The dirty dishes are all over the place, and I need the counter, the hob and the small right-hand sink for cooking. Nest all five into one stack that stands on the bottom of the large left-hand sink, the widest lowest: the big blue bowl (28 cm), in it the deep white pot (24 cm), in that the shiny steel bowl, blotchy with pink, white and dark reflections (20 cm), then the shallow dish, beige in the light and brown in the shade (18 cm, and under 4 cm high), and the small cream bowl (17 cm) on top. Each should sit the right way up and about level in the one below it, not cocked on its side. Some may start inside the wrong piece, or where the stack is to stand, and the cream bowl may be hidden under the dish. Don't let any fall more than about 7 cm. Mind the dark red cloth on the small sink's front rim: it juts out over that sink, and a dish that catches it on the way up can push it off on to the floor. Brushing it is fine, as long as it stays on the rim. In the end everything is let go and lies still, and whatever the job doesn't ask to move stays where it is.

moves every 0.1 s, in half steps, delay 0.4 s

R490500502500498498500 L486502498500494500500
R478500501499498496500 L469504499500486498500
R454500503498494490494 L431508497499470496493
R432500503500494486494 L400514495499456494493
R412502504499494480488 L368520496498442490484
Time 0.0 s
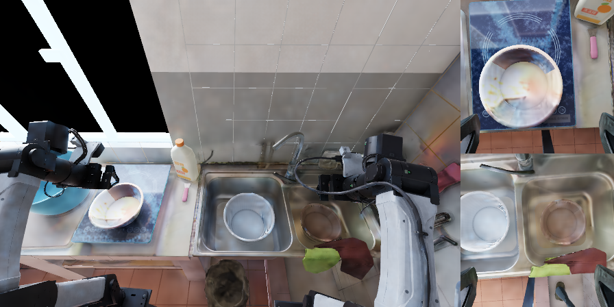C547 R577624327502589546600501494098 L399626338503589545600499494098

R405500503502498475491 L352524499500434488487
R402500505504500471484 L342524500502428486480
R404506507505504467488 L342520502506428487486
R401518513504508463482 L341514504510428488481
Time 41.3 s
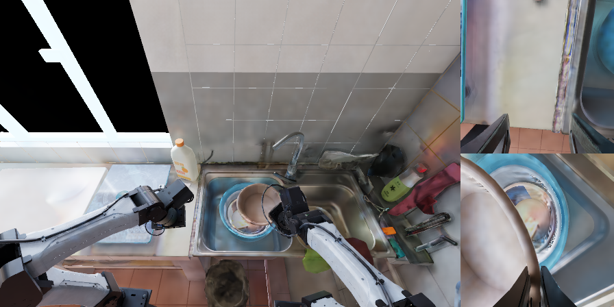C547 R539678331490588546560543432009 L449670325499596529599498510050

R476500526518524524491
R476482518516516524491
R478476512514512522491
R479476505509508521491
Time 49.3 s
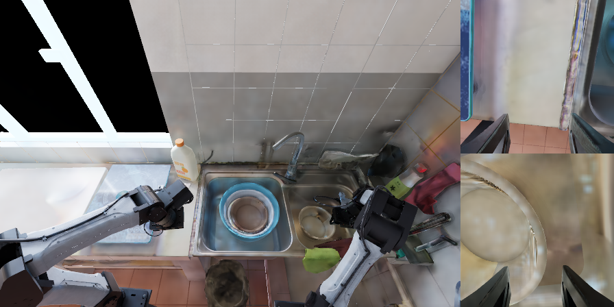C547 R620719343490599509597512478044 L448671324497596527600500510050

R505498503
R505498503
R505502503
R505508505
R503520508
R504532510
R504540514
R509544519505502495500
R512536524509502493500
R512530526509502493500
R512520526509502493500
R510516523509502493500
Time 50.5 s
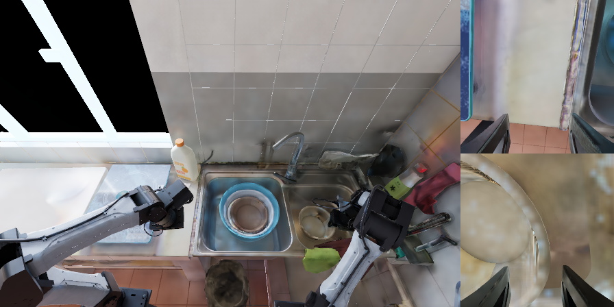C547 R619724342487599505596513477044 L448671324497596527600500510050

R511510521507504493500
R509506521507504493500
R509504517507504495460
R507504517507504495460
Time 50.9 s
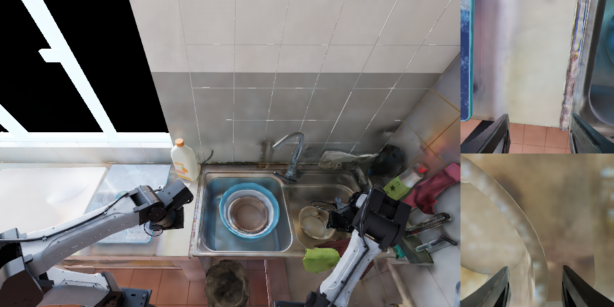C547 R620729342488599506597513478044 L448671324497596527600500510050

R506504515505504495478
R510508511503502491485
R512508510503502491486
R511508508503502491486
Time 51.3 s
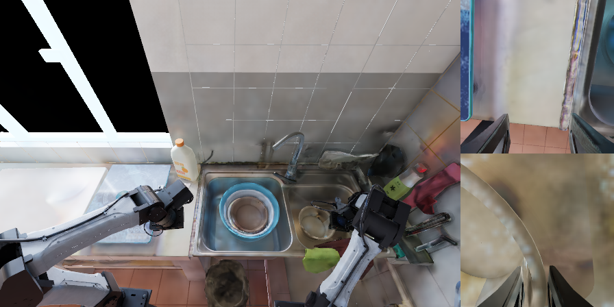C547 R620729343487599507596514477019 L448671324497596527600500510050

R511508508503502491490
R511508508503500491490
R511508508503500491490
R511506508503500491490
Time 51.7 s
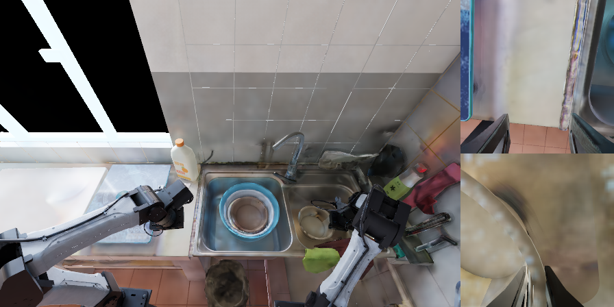C547 R619729343486599508596515477015 L448671324497596527600500510050

R511506508503500491490
R511508508503500491490
R511508508503500491490
R511508508503500491490
R511508508503500491490
R511508508503500491490
R511508508503500491490
R511506508503498491490
R511508508503498491490
R511500508503498495490
R511494508504498499490
R507476509505498505490
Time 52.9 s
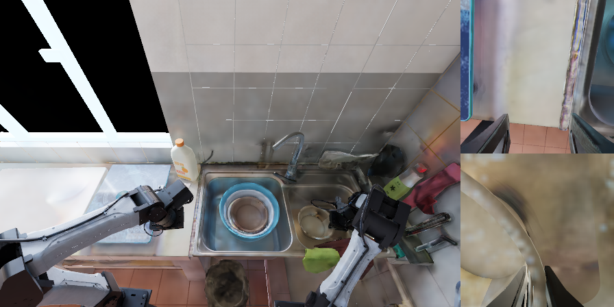C547 R619729343486599508596515476015 L448671324497596527600500510050

R506458511506498511490
R500434512506496515490
R493414507504496516490
R484392498500496514488
R475364494500496514489
R462322492502500516489
R454292491506504515490
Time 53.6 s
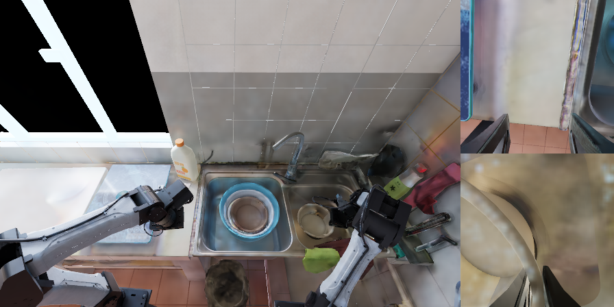C547 R619726346484598511595519476012 L448671324497596527600500510050

R435280484506510515490
R413282473507514519490
R381302462503518522490
R357324449502520526490
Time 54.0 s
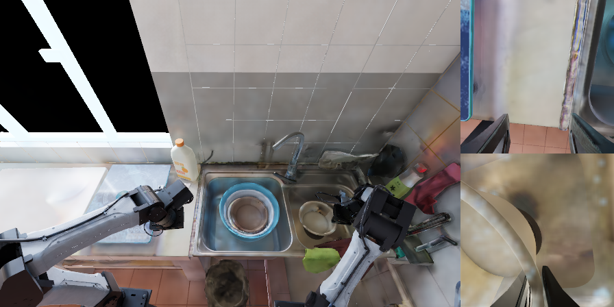C547 R619711346483598511595519476012 L448671324497596527600500510050

R329364440498522527490
R314394438494524527490
R311426444494524527490
R318446451496524525490
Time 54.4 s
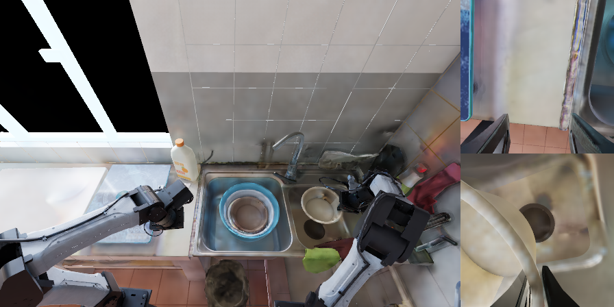C547 R613687346487598517594518471012 L448671324497596527600500510050

R338462458495526523490
R353470468499526518490
R372476483502526516490
R383480490504524514490
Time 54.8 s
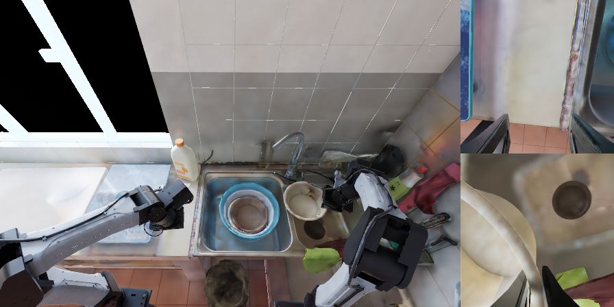C547 R588675341484597518591521464012 L448671324497596527600500510050

R393482500506524511490
R398484506505526509490
R404488519507526507490
R408494531507528507490
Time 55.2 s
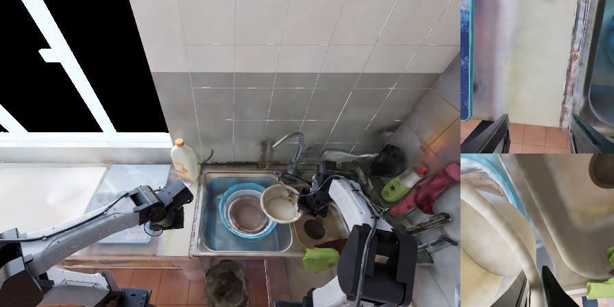C547 R563675337480597515586524455012 L448671324497596527600500510050

R422514543507528505490
R433536549505528503490
R453546548505524503490
R466544544509518503490
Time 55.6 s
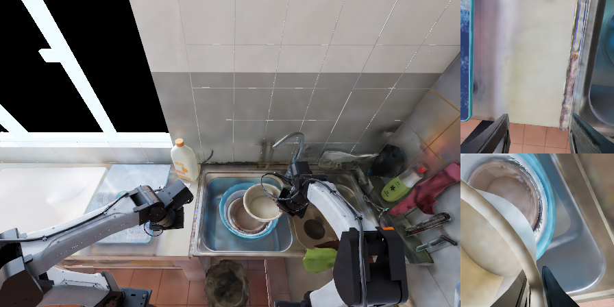C547 R546677340481596518582526449012 L448671324497596527600500510050

R483526531509512505490
R490516516507508505490
R495502507505504505490
R494492501505500503490
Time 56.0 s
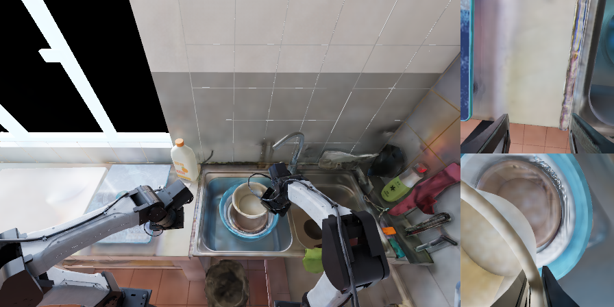C547 R537686345483597518577525441012 L448671324497596527600500510050

R496490499
R495490495
R495490493
R495490491
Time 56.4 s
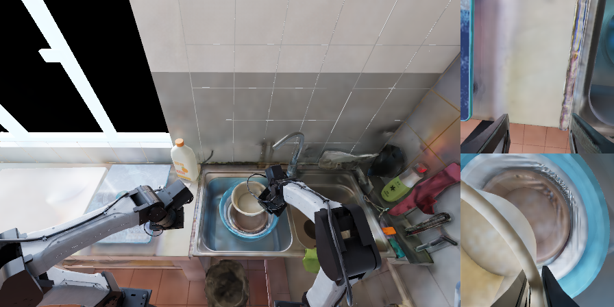C547 R536690348484596522574526438012 L448671324497596527600500510050

R497490492
R497490492
R495488495
R497488494
R497488496
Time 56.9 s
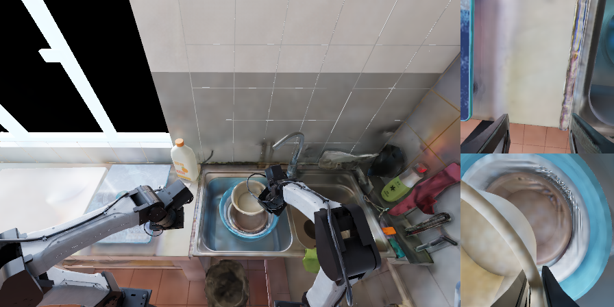C547 R536690349484596523574527438012 L448671324497596527600500510050

R497488496
R497490494
R499494494
R499500494
R499502496
hold
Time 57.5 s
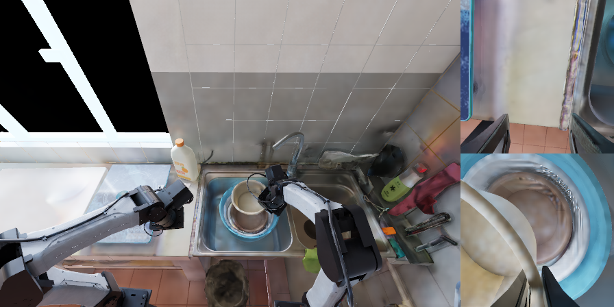C547 R536689349484596524574528438012 L448671324497596527600500510050

hold
hold
hold
hold
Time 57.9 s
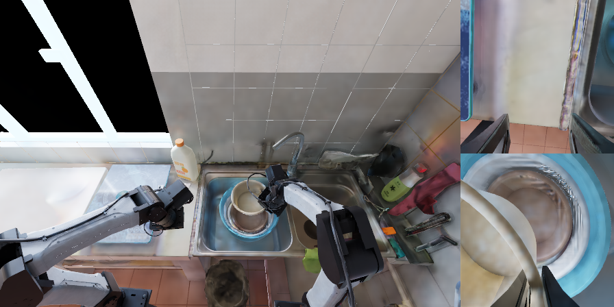C547 R536689348483596523574528439012 L448671324497596527600500510050

R500512500500502502490
R500522498498506502490
R497550494498514502490
R494570499499522504490
R488594502501530506490
R487612508501536506490
R488610514505536505490
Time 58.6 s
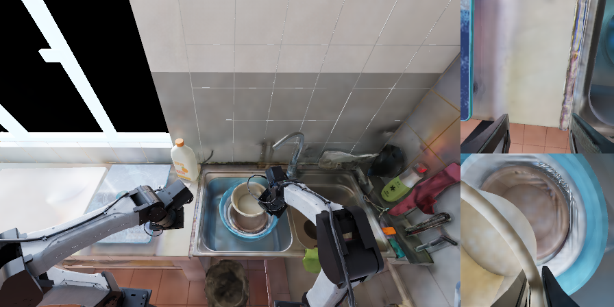C547 R536691346483596521574526438012 L448671324497596527600500510050

R489598520509534503490
R493570531514528500490
R497552535516522496490
R503538534515518494490
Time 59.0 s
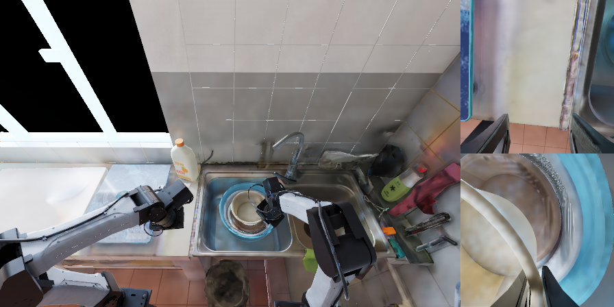C547 R535704341483597518567525430012 L448671324497596527600500510050

R506532527513514492490
R509526519509512493490
R510522515505510493490
R512520512505510495516
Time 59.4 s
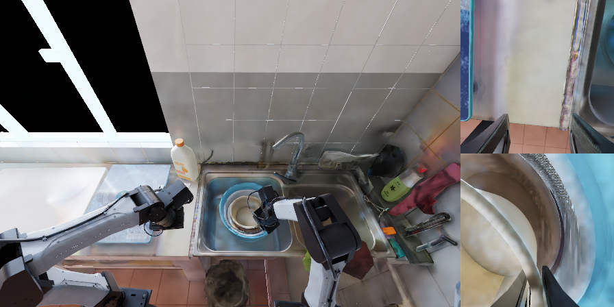C547 R532713342484596521560526425012 L448671324497596527600500510050

R512520510503510495516
R511522508503510495514
R510520502499508494500
R510516500499506496500
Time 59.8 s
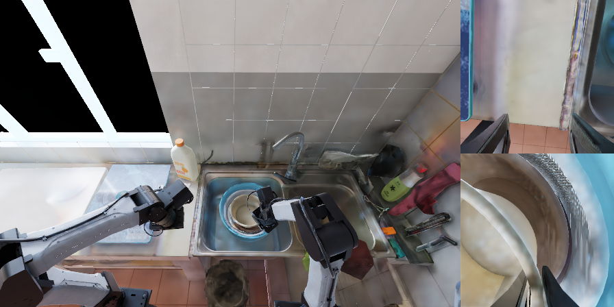C547 R532714343485596524559528425012 L448671324497596527600500510050

R504506501
R502496502
R502492498
R500472498
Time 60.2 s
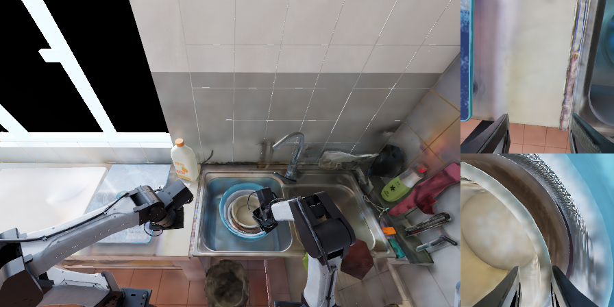C547 R533717344487596526557529423027 L448671324497596527600500510050

R500452500
R499416496498498498500
R499382496498498498500
R501360494495498497518
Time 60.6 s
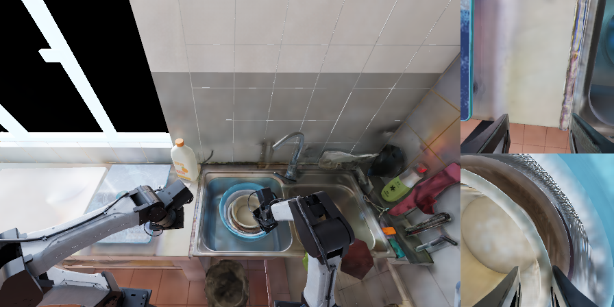C547 R533717345488596527556529422027 L448671324497596527600500510050

R503358483491498493518
R510366460482498491526
R515372441476498488517
R520376434474498486517
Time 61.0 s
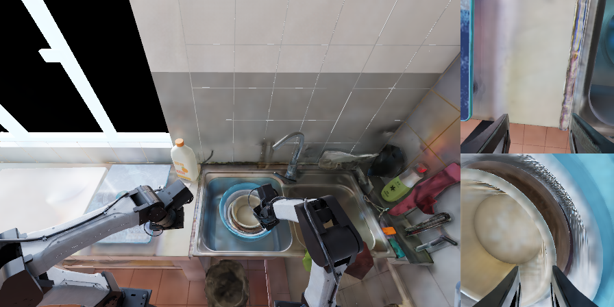C547 R533708345488595528556530423031 L448671324497596527600500510050

R520376434474498486509
R520398436476498488505
R519416438478498489500
R516444445483500493500
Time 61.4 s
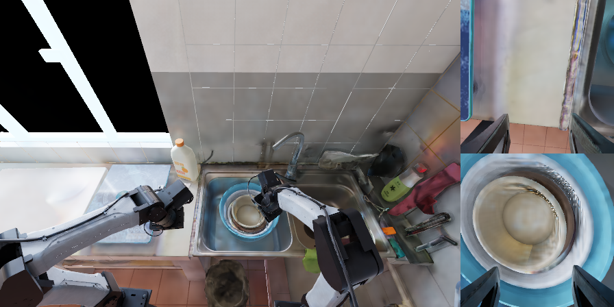C547 R533686345491596525557526422065 L448671324497596527600500510050

R512460458487500494500
R509466468491498497500
R507466477
R505466481
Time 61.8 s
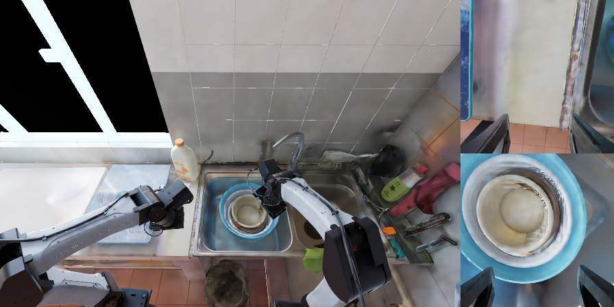C547 R535675341495598518558517421070 L448671324497596527600500510050

R503466483
R504470485
R502480488
R502494488
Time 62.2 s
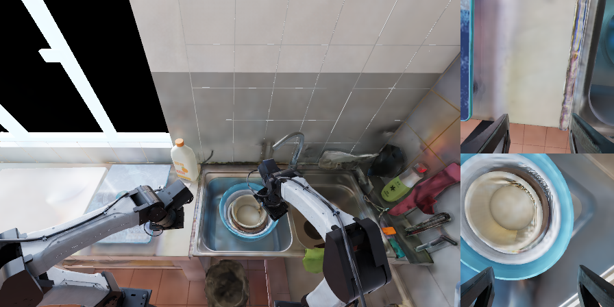C547 R535675339497599515558514420070 L448671324497596527600500510050

R501502492
R499504496
hold
hold
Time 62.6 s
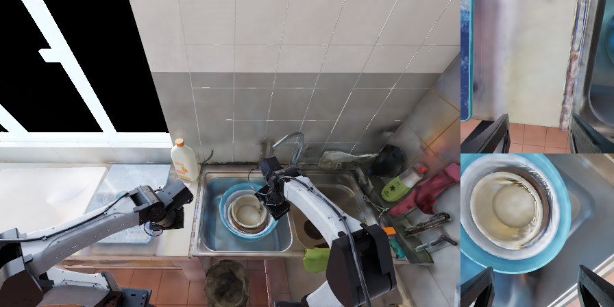C547 R536671338496599516558515420070 L448671324497596527600500510050

hold
hold
hold
hold
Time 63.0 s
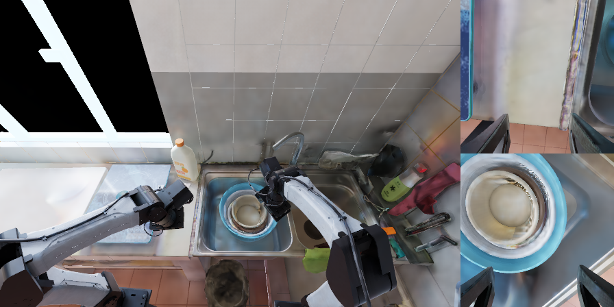C547 R536671337497599514558514420070 L448671324497596527600500510050

hold
hold
hold
hold
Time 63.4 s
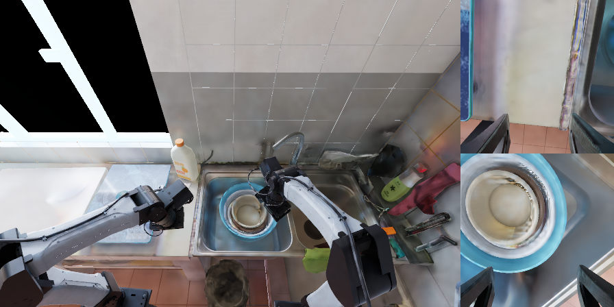C547 R536671337497599514559514420070 L448671324497596527600500510050

hold
hold
hold
hold
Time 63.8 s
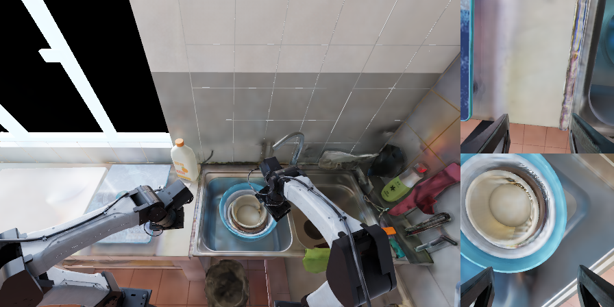C547 R536671337497599514559514420070 L448671324497596527600500510050

hold
hold
hold
hold
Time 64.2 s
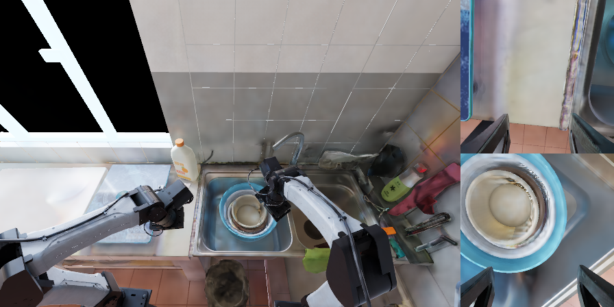C547 R536671337497599514559514420070 L448671324497596527600500510050

hold
hold
hold
hold
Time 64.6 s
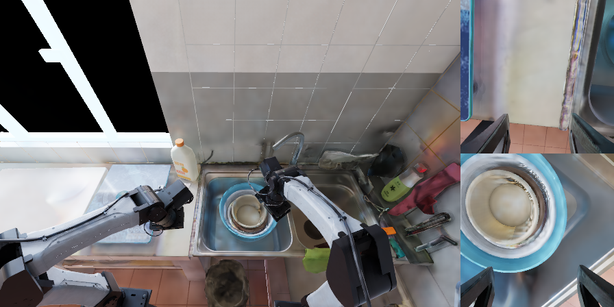C547 R536671337497599514559514420070 L448671324497596527600500510050

done
